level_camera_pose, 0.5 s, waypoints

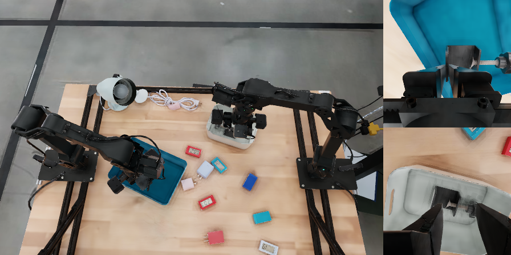R 153 879 412, -8 100 0, -99 -8 8, 31. L -191 931 244, 1 100 -3, 76 1 65, 4. Camera 1039, 0 91 42, 100 0 0
R538720353492600500401492508031 L452733311501600497576501565004

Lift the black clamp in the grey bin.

R548729363502600499407502538025 L452747311500600499574500567000
